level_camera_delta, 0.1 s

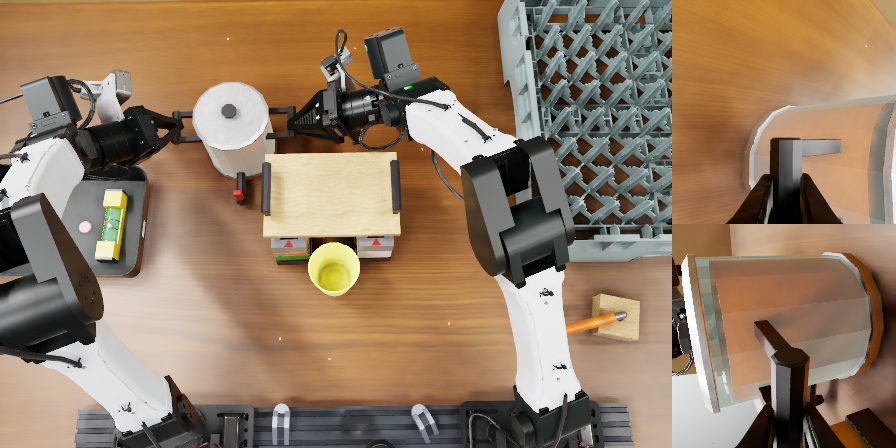R -68 807 420, -92 38 -6, 38 92 2, 15. L -264 806 418, 58 61 54, 70 -71 4, 14. Camera 898, -1 95 30, 100 1 0

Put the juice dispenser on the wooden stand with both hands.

R499470502504500501485 L498468505503500502486
